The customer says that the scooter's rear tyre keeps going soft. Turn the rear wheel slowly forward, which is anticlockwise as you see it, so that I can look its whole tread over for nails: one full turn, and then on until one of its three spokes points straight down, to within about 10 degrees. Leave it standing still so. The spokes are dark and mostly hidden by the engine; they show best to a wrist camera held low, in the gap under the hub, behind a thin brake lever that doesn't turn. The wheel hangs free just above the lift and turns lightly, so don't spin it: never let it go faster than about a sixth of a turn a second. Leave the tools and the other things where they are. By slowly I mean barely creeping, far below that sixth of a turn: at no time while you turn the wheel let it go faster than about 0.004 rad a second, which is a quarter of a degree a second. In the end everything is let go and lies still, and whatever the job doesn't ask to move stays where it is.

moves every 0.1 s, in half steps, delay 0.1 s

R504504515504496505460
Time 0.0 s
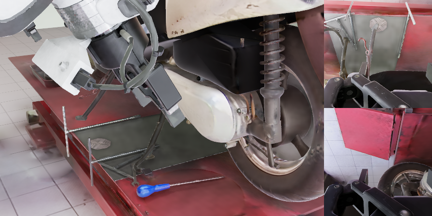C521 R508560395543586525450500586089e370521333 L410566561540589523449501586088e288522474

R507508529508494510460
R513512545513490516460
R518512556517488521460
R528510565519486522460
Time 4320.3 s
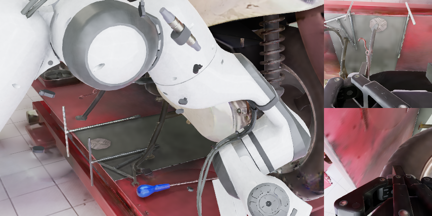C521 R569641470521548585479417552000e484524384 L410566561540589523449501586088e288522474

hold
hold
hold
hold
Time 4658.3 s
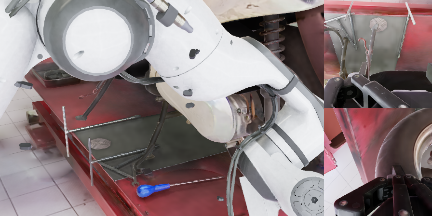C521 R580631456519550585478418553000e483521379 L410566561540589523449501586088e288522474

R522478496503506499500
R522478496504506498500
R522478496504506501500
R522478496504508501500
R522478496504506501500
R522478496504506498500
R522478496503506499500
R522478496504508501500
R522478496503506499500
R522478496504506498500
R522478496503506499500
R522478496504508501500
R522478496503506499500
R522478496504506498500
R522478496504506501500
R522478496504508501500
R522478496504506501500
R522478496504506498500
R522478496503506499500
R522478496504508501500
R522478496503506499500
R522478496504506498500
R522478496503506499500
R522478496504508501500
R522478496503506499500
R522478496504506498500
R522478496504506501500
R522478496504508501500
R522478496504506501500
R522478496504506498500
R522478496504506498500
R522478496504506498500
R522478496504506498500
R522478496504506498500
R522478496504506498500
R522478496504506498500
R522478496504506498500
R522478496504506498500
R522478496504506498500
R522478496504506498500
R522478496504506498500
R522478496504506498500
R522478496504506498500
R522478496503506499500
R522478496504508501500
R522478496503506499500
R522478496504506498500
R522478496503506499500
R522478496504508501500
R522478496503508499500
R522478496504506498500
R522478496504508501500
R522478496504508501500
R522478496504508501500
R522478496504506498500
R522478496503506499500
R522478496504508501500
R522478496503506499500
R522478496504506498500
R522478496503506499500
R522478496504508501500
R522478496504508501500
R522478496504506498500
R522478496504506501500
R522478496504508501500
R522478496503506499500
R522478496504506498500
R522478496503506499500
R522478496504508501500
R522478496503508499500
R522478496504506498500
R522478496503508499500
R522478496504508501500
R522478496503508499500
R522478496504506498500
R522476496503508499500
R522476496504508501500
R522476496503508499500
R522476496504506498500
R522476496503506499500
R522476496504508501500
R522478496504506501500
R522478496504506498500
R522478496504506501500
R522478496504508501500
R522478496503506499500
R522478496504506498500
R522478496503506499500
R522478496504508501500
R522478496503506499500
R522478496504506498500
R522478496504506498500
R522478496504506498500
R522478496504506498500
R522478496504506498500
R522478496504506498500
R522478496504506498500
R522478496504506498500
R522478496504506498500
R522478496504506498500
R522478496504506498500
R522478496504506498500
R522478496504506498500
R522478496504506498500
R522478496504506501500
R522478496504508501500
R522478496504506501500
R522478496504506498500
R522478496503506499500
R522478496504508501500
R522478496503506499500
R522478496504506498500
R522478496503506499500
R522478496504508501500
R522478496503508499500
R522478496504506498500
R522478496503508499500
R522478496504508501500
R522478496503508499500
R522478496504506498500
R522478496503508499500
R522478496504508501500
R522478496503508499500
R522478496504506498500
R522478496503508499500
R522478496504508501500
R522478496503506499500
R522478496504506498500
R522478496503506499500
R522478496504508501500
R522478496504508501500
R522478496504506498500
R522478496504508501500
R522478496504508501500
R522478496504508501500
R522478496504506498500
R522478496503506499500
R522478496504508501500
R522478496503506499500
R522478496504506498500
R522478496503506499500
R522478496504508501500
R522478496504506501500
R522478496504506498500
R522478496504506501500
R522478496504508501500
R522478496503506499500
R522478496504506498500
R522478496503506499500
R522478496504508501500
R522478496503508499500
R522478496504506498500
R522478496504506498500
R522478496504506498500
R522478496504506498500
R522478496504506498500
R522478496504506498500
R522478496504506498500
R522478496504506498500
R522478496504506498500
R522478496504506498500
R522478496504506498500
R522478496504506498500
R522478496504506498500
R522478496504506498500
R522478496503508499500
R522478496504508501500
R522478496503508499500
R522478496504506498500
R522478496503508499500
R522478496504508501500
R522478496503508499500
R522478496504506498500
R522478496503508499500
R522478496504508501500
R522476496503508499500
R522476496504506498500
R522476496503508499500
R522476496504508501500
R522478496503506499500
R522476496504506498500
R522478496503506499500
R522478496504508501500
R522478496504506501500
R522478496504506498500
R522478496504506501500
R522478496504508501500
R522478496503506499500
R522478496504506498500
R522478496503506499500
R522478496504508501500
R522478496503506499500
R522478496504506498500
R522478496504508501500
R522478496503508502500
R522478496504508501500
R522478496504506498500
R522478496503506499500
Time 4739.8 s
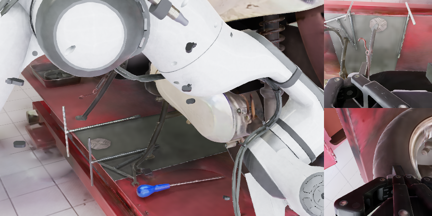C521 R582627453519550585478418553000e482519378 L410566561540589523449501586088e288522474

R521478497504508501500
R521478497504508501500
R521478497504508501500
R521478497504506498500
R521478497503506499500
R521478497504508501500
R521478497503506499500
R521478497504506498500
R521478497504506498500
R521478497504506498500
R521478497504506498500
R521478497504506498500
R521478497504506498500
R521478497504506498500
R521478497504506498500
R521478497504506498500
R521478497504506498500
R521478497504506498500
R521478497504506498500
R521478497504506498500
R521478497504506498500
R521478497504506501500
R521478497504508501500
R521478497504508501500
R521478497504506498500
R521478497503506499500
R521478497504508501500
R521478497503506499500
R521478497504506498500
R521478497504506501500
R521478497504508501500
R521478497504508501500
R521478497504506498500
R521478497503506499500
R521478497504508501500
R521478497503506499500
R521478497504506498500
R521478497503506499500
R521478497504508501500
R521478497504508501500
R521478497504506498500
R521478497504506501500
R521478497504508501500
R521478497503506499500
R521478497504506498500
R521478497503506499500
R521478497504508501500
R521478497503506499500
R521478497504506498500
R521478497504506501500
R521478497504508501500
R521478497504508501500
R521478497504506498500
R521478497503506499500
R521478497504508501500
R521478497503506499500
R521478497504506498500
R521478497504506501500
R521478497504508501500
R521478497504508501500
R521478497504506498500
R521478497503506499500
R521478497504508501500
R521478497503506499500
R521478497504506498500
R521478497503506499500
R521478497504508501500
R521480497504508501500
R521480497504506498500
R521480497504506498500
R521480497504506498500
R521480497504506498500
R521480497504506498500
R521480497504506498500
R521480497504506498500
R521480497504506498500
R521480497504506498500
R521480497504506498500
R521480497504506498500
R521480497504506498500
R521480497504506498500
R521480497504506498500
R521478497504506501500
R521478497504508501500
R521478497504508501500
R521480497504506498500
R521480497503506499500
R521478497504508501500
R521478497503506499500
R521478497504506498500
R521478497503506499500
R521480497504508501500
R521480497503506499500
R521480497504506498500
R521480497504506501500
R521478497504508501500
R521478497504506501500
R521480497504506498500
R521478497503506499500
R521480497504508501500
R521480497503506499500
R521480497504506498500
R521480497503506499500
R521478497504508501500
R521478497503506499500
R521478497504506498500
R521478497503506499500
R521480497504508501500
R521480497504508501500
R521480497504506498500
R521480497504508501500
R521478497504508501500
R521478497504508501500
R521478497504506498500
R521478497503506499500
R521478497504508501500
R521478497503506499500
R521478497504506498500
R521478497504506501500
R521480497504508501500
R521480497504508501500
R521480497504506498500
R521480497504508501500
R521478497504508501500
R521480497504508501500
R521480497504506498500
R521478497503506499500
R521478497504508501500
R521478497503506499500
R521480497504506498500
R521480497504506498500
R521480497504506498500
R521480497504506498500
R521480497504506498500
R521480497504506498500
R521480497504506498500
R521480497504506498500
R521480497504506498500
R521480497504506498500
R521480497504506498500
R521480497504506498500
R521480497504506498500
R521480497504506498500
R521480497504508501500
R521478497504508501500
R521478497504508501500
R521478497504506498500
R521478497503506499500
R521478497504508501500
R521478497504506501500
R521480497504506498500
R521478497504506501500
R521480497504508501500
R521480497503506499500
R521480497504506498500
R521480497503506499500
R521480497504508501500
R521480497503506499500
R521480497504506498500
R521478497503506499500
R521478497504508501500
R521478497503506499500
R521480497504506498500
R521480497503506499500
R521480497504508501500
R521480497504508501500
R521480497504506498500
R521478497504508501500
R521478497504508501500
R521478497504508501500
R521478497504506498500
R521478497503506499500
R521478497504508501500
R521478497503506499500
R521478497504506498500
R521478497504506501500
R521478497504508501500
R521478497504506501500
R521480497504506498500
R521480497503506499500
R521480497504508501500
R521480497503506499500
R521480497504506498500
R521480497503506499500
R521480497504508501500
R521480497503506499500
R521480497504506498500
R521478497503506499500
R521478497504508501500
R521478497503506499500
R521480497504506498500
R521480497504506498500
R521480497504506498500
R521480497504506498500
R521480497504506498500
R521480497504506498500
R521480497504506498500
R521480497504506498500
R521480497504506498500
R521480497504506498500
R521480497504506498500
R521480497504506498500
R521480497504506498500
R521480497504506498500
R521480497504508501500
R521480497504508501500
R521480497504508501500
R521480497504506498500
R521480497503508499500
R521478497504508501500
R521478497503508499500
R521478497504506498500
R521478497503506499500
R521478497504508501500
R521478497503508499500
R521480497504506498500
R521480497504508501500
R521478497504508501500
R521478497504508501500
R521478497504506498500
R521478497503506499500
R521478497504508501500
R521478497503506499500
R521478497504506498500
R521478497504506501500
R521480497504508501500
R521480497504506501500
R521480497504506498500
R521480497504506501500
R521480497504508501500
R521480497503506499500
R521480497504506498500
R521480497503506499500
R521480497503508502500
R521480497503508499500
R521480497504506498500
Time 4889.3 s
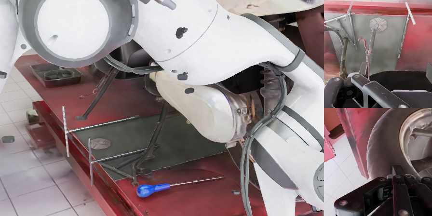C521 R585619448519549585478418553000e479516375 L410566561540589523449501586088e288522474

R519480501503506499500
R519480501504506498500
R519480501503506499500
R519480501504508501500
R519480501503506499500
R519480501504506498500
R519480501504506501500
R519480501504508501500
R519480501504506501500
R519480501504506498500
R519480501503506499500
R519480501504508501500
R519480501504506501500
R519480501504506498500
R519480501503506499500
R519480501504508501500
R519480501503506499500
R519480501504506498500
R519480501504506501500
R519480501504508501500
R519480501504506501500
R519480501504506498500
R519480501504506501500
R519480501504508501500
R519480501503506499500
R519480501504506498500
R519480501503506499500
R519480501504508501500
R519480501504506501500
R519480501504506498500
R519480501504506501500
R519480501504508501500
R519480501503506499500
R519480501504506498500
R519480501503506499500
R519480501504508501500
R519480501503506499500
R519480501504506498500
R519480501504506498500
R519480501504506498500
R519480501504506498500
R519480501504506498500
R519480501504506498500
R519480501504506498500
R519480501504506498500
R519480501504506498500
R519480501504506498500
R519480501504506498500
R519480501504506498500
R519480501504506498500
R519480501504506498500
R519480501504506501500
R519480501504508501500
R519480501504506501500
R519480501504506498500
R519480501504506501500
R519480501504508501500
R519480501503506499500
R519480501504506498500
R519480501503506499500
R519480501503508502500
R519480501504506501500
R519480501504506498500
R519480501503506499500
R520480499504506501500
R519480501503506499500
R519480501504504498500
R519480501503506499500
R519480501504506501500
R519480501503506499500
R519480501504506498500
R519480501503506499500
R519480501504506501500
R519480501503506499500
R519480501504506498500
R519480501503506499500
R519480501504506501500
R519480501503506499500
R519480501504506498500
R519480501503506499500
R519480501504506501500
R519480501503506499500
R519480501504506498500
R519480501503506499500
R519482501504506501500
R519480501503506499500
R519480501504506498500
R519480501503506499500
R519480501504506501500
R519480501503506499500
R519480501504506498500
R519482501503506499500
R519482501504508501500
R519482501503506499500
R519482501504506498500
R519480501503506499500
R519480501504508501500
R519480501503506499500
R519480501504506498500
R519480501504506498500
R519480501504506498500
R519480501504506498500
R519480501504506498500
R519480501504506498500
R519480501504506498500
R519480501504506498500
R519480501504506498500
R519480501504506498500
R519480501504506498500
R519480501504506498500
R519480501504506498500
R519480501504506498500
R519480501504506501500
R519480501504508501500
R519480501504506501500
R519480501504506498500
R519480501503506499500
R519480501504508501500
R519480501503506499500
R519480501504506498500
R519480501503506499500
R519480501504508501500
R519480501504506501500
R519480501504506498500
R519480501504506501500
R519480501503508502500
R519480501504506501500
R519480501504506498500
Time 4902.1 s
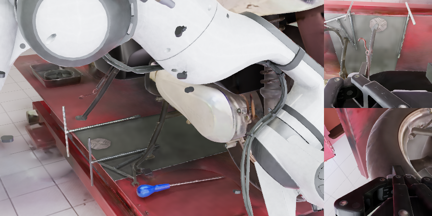C521 R585618448519549585478418553000e479516375 L410566561540589523449501586088e288522474

R519480501503506499500
R519480501504506501500
R519480501503506499500
R519480501504504498500
R519480501503506499500
R519482501504506501500
R519482501503506499500
R519482501504504498500
R519482501503506499500
R519482501504506501500
R519482501503506499500
R519482501504504498500
R519482501503506499500
R519482501504506501500
R519482501503506499500
R519482501504504498500
R519482501503506499500
R519482501504506501500
R519480501503506499500
R519480501504504498500
R519480501503506499500
R519482501504506501500
R519482501503506499500
R519482501504506498500
R519482501503506499500
R519482501504506501500
R519482501503506499500
R519482501504506498500
R519482501503506499500
R519482501504506501500
R519482501503506499500
R519482501504506498500
R519482501504506498500
R519482501504506498500
R519482501504506498500
R519482501504506498500
R519482501504506498500
R519482501504506498500
R519482501504506498500
R519482501504506498500
R519482501504506498500
R519482501504506498500
R519482501504506498500
R519482501504506498500
R519482501504506498500
R519482501503506499500
R519482501504506501500
R519482501503506499500
R519482501504506498500
R519480501503506499500
R519480501504506501500
R519480501503506499500
R519482501504506498500
R519482501503506499500
R519482501504506501500
R519482501503506499500
R519480501504506498500
R519480501503506499500
R519482501504506501500
R519480501503506499500
R519480501504506498500
R519480501503506499500
R519482501504506501500
R519482501503506499500
R519480501504506498500
R519480501503506499500
R519480501504506501500
R519480501503506499500
R519482501504506498500
R519482501503506499500
R519482501504508501500
R519482501504506501500
R519482501504506498500
R519482501503506499500
R519482501503508502500
R519480501504506501500
R519480501504506498500
R519480501503506499500
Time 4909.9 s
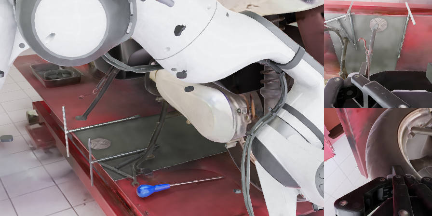C521 R585617447519549585478418553000e479516375 L410566561540589523449501586088e288522474

R519482501504506501500
R519482501503506499500
R519480501504504498500
R519480501503506499500
R519482501504506501500
R519482501503506499500
R519482501504506498500
R519482501503506499500
R519482501504506501500
R519482501503506499500
R519482501504506498500
R519482501503506499500
R519482501504506501500
R519482501503506499500
R519482501504506498500
R519482501504506498500
R519482501504506498500
R519482501504506498500
R519482501504506498500
R519482501504506498500
R519482501504506498500
R519482501504506498500
R519482501504506498500
R519482501504506498500
R519482501504506498500
R519482501504506498500
R519482501504506498500
R519482501504506498500
R519482501503506499500
R519480501504506501500
R519480501503506499500
R519480501504506498500
R519482501503506499500
R519482501504506501500
R519482501503506499500
R519482501504506498500
R519482501503506499500
R519480501504506501500
R519480501503506499500
R519480501504506498500
R519480501503506499500
R519482501504506501500
R519482501503506499500
R519482501504506498500
R519482501503506499500
R519482501504506501500
R519482501503506499500
R519480501504506498500
R519480501503506499500
R519480501504506501500
R519480501503506499500
R519482501504506498500
R519482501503506499500
R519482501504506501500
R519482501503506499500
R519482501504506498500
R519482501503506499500
R519482501504506501500
R519480501503506499500
R519480501504506498500
R519480501503506499500
R519482501504506501500
R519482501503506499500
R519482501504506498500
R519480501503506499500
R519480501504506501500
R519480501503506499500
R519482501504506498500
R519482501504506501500
R519482501503508502500
R519482501504506501500
R519482501504506498500
R519482501503506499500
R519482501504506501500
R519482501503506499500
R519482501504504498500
R519482501504504498500
R519482501504504498500
R519482501504504498500
R518482502504504498500
R518482502504504498500
R518482502504504498500
R518482502504504498500
R518482502504504498500
R518482502504504498500
R518482502504504498500
R518482502504504498500
R518482502504504498500
R518482502504504498500
R518482502503506499500
R518482502504506501500
R518482502503506499500
R518482502504504498500
R518482502503506499500
R518482502504506501500
R518482502503506499500
R518482502504504498500
R519482501503506499500
R518482502504506501500
R518482502503506499500
R518482502504504498500
R519482501503506499500
R519482501504506501500
R519482501503506499500
R519482501504504498500
R519482501503506499500
R519482501504506501500
R519482501503506499500
R519480501504504498500
R519480501503506499500
R519480501504506501500
R518482502503506499500
R518482502504506498500
R518482502503506499500
R518482502504506501500
R518482502503506499500
R518482502504506498500
R518482502503506499500
R518482502504506501500
R518482502503506499500
R519482501504506498500
R519482501503506499500
R519482501504506501500
R519482501503506499500
R519482501504506498500
R519480501503506499500
R519480501504506501500
R518480502503506499500
R518482502504506498500
R518482502503506499500
R518482502503506502500
R518482502503506499500
R518482502504504498500
R518482502503506499500
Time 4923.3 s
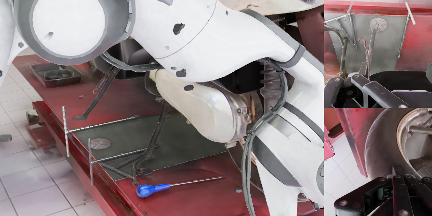C521 R585616447519549585478418553000e478515375 L410566561540589523449501586088e288522474

R518482502504506501500
R518482502503506499500
R518482502504504498500
R518482502504504498500
R518482502504504498500
R518482502504504498500
R518482502504504498500
R518482502504504498500
R518482502504504498500
R518482502504504498500
R518482502504504498500
R518482502504504498500
R518482502504504498500
R518482502504504498500
R518482502504504498500
R518482502504504498500
R518482502503506499500
R518480502504506501500
R518482502503506499500
R518480502504504498500
R518480502503506499500
R518480502504506501500
R518480502503506499500
R518482502504504498500
R518482502503506499500
R518482502504506501500
R518482502503506499500
R518480502504504498500
R518480502503506499500
R519480501504506501500
R518482502503506499500
R518482502504504498500
R518482502503506499500
R518482502504506501500
R518482502503506499500
R518482502504504498500
R518482502503506499500
R518480502504506501500
R518480502503506499500
R518480502504504498500
R518480502503506499500
R518480502504506501500
R518482502503506499500
R518482502504506498500
R518482502503506499500
R518482502504506501500
R518482502503506499500
R518480502504506498500
R518480502503506499500
R518482502504506501500
R518480502503506499500
R518480502504506498500
R518480502503506499500
R518482502504506501500
R518480502503506499500
R518480502504506498500
R518480502503506499500
R518480502503506502500
R518480502503506499500
R518482502504506498500
R518482502503506499500
R518482502504506501500
R518482502503506499500
R518482502504504498500
R518482502504504498500
R518482502504504498500
R518482502504504498500
R518482502504504498500
R518482502504504498500
R518482502504504498500
R518482502504504498500
R518482502504504498500
R518482502504504498500
R518482502504504498500
R518482502504504498500
R518482502504504498500
R518482502504504498500
R518482502503506499500
R518482502504506501500
R518482502503506499500
R518482502504504498500
R518482502503506499500
R518482502504506501500
R518482502503506499500
R518482502504504498500
R518482502503506499500
R518482502504506501500
R518482502503506499500
R518482502504504498500
R518482502503506499500
R518482502504506501500
R518482502503506499500
R518482502504504498500
R518482502503506499500
R518480502504506501500
R518480502503506499500
R518480502504504498500
R518480502503506499500
R518482502504506501500
R518482502503506499500
R518482502504506498500
R518482502503506499500
R518482502504506501500
R518482502503506499500
R518482502504506498500
R518482502503506499500
R518482502504506501500
R518482502503506499500
R518480502504506498500
R518480502503506499500
R518480502504506501500
R518480502503506499500
R518480502504506498500
R518480502503506499500
R518480502504506501500
R518480502503506499500
R518482502504506498500
R518482502503506499500
R518482502504506501500
R518480502503506499500
R518480502504506498500
R518480502503506499500
R518482502504506501500
R518480502504506501500
R518480502504506498500
R518480502504506498500
R518480502504506498500
R518480502504506498500
R518480502504506498500
R518480502504506498500
R518480502504506498500
R518480502504506498500
R518480502504506498500
R518482502504506498500
R518482502504506498500
R518480502504506498500
R518480502504506498500
R518480502504506498500
R518480502504506501500
R518480502504506501500
R518480502504506501500
R518480502504506498500
R518480502504506501500
R518480502504506501500
R518480502504506501500
R518480502504506498500
R518482502503506499500
R518482502503506502500
R518480502503506499500
R518480502504506498500
R518482502503506499500
R518482502504506501500
R518482502503506499500
R518482502504504498500
R518482502503506499500
R518482502504506501500
R518482502503506499500
R518482502504504498500
R518482502503506499500
R518482502504506501500
R518482502503506499500
R518482502504504498500
R518480502503506499500
R518480502504506501500
R518480502503506499500
R518480502504504498500
R518482502503506499500
R518482502504506501500
R518482502503506499500
R518482502504506498500
R518482502503506499500
R518482502504506501500
R518482502503506499500
R518482502504506498500
R518482502503506499500
R518480502504506501500
R518480502503506499500
R518480502504506498500
R518480502503506499500
R518482502504506501500
R518482502504506501500
R518482502504506498500
R518482502504506501500
R518482502504506501500
R518480502504506501500
R518480502504506498500
R518480502504506498500
R518480502504506498500
R518480502504506498500
R518480502504506498500
R518480502504506498500
R518480502504506498500
R518480502504506498500
R518480502504506498500
R518480502504506498500
R518480502504506498500
R518480502504506498500
R518480502504506498500
R518480502504506498500
R518480502504506501500
R518480502504506501500
R518480502504506501500
R518480502504506498500
R518480502504506501500
R518482502503506502500
R518482502503506499500
R518482502504504498500
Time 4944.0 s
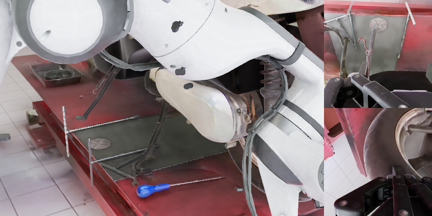C521 R585615447519549585478418553000e478515374 L410566561540589523449501586088e288522474

R518482502503506499500
R518482502504506501500
R518482502503506499500
R518482502504504498500
R518482502503506499500
R518482502504506501500
R518480502503506499500
R518480502504504498500
R518480502503506499500
R518482502504506501500
R518482502503506499500
R518482502504504498500
R518482502503506499500
R518482502504506501500
R518482502503506499500
R518482502504504498500
R518482502503506499500
R518482502504506501500
R518482502503506499500
R518482502504504498500
R518482502503506499500
R518480502504506501500
R518480502503506499500
R518480502504504498500
R518480502503506499500
R518482502504506501500
R518482502504506501500
R518482502504506498500
R518482502504506501500
R518482502504506501500
R518482502504506501500
R518482502504506498500
R518482502504506501500
R518482502504506501500
R518482502504506501500
R518482502504506498500
R518482502504506501500
R518482502504506501500
R518480502504506501500
R518480502504506498500
R518480502504506498500
R518482502504506498500
R518482502504506498500
R518482502504506498500
R518482502504506498500
R518482502504506498500
R518482502504506498500
R518482502504506498500
R518482502504506498500
R518482502504506498500
R518482502504506498500
R518482502504506498500
R518482502504506498500
R518480502504506501500
R518480502504506501500
R518480502504506501500
R518482502504506498500
R518482502504506501500
R518482502503506502500
R518482502504506501500
R518482502504504498500
R518482502503506499500
R518482502504506501500
R518482502503506499500
R518480502504504498500
R518482502503506499500
R518482502504506501500
R518482502503506499500
R518482502504504498500
R518482502503506499500
R518480502504506501500
R518480502503506499500
R518480502504504498500
R518482502503506499500
R518482502504506501500
R518482502503506499500
R518482502504504498500
R518482502503506499500
R518482502504506501500
R518482502503506499500
R518482502504504498500
R518482502503506499500
R518482502504506501500
R518482502503506499500
R518482502504504498500
R518482502503506499500
R518482502504506501500
R518482502503506499500
R518480502504504498500
R518480502503506499500
R518480502504506501500
R518482502503506499500
R518482502504504498500
R518482502503506499500
R518482502504506501500
R518482502503506499500
R518482502504504498500
R518482502503506499500
R518482502504506501500
R518482502503506499500
R518482502504504498500
R518482502504506498500
R518482502504504498500
R518482502504506498500
R518482502504506498500
R518482502504506498500
R518482502504506498500
R518482502504506498500
R518482502504506498500
R518482502504504498500
R518482502504506498500
R518482502504506498500
R518482502504506498500
R518482502504506498500
R518482502503506499500
R518480502504506501500
R518482502503506499500
R518480502504506498500
R518480502503506499500
R518480502503506502500
R518480502503506499500
R518482502504504498500
